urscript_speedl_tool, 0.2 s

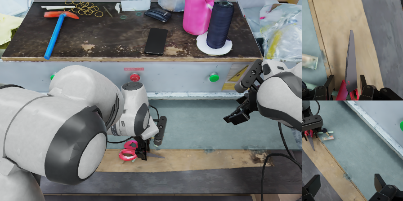R 267 641 432, -36 89 28, 62 0 78, 88. L -25 913 401, 11 96 -25, -23 -22 -95, 47. Camera 933, 0 80 59, 100 0 0

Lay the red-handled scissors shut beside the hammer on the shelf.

speedl(in_tool([0.000, 0.000, 0.000, 0.00, 0.00, 0.00]), a=5) # right
rq_move(0) # right
speedl(in_tool([0.002, 0.001, -0.001, 0.00, 0.00, 0.00]), a=5) # left
rq_move(121) # left
